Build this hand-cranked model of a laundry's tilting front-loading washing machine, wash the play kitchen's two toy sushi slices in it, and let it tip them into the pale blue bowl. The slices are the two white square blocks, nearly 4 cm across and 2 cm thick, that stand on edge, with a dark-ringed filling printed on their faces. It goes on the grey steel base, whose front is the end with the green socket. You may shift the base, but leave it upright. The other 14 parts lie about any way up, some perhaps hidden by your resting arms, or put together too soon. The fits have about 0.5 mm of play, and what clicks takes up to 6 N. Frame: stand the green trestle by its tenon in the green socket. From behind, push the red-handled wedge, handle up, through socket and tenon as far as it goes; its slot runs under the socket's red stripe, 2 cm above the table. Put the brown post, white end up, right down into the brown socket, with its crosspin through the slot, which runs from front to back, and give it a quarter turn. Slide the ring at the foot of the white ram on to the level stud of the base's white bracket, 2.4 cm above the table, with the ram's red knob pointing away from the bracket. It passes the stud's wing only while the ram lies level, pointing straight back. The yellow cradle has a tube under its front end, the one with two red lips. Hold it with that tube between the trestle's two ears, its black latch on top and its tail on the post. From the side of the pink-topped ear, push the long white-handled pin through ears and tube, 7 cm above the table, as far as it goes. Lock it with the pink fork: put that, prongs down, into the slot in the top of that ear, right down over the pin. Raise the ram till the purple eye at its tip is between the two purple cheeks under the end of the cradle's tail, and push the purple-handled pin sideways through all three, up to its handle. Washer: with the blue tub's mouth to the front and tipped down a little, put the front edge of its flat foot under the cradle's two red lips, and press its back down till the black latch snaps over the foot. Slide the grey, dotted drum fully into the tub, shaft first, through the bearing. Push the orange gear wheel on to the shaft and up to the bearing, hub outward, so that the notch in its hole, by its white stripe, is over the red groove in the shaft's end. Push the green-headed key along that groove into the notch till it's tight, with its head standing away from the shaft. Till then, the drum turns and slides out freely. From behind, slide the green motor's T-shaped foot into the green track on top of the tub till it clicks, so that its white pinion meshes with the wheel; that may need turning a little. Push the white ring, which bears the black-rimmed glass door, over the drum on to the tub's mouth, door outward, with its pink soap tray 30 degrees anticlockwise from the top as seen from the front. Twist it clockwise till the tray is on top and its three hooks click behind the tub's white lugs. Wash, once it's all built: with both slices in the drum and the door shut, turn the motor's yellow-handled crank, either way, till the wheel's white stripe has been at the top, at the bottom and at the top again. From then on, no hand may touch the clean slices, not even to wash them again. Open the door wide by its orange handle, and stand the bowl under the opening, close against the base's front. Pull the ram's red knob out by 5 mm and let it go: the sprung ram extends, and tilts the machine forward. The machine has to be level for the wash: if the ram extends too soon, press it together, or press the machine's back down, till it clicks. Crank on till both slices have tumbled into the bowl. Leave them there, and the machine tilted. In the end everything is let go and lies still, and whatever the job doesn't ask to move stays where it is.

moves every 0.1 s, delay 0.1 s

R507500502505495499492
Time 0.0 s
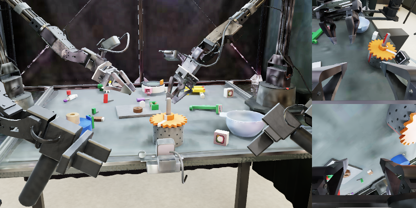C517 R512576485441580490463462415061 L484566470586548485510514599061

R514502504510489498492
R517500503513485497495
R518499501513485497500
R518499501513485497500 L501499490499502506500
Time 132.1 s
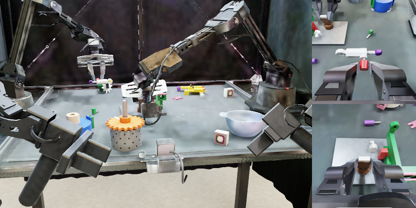C517 R487585510488568572598496520023 L440577547517566427597501524015

R499495503
R499496502
R499496502
R499496503
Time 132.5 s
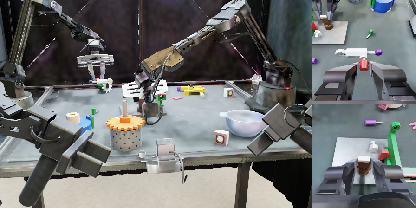C517 R487585510487568572597496522023 L440577548517566427597501524015

R499496503
R499496503
R500496503
R499496503
R499496503
R500496503
R500496503
R499496503
R499496503
R499496503
R500496503
R500499502501500499514
R499501500501500499514
R499501500501500500512
R499498497
R499495496
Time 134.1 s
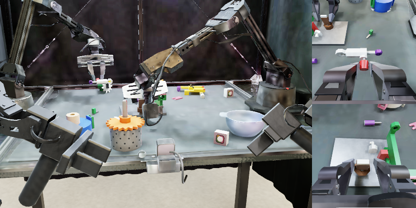C517 R487586511488568572598495521036 L440577548517566427597501524015

R498495496
R498496496
R499495496
R499495496
R499496496
R499496496
R499496496
R499496496
R499496495
R499497496
R499497497
R499497497
R498497497
R499497497
R499497497
R498497497
R498496497491499500500
R498495497483500499500
R498494499479500498500
R498496504478502497500
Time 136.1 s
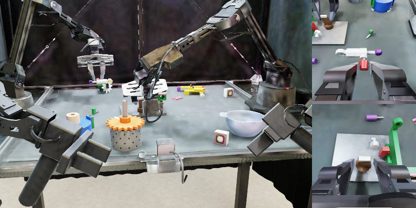C517 R487585509488576564597496523036 L440577548517566427597501524015

R499498504477502497500
R499498501477502497500
R499497500477501498500
R498497500477501498500
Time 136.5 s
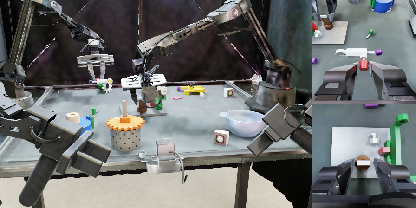C517 R488586510494590542598496522036 L440577548517566427597501524015

R498499500478501498500
R499502500480502497500
R499502499484502498500
R498499498483501498500
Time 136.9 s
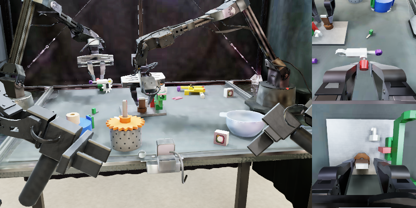C517 R488587510499598520598496521036 L440577548517566427597501524015

R497497498480501498500
R497495499485502499500
R497495501492502501500
R498496498497500501500
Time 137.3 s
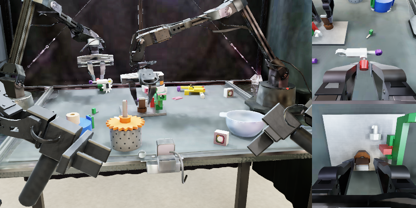C517 R488587510502600502598498519036 L440577548517566427597501524015

R498496497
R498496497
R497496496
R497496496
R498497497
R498497497
R498497497
R498497497
R498497497
R498497498
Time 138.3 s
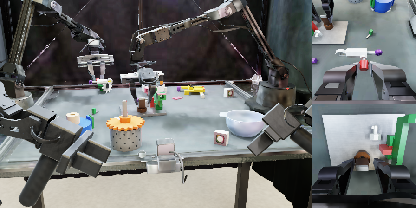C517 R488587510502600501598498519036 L440577548517566427597501524015

R498497498
R498497499
R499498499
R499498499
R499498499
R500498499
R499498499
R499498499
R499498499
R499497499
R499497499
R499497499
hold
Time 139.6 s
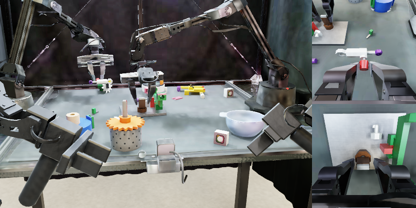C517 R487586510502600500598498520036 L440577548517566427597501524015

hold
hold
R498499500499500501464
R497498500499500501464
R499499500500501500478
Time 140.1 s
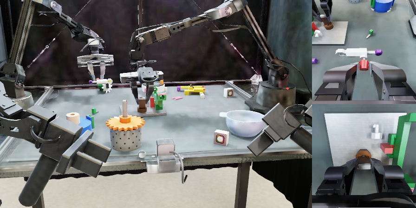C517 R487586510501600500598499520023 L440577548517566427597501524015

R500500500500501500478
R500501500500501500478
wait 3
R501504500500503499490
R502507501500505499490
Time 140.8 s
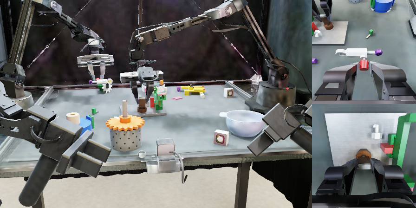C517 R487586510501600500598499520023 L440577548517566427597501524015

R502508501500506499490
R501505500500512499490
R501503501500519500490
R501502501499523500490
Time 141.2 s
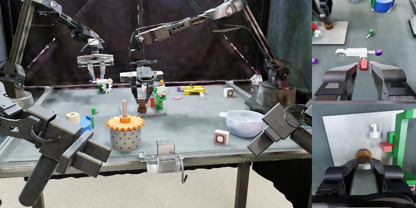C517 R487586510501600500599499511023 L441577548517566427597501524015

R501501500499524500490
R501502500499525500490
R501502501499525499490
R502502500499524499490
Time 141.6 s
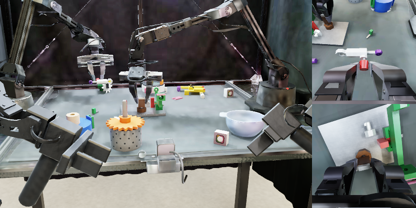C517 R487585510500600500599500483024 L441577548518566427597501524015

R501502500499524499490
R502502500499524499490
R501503500499524499490
R501503500499523500490
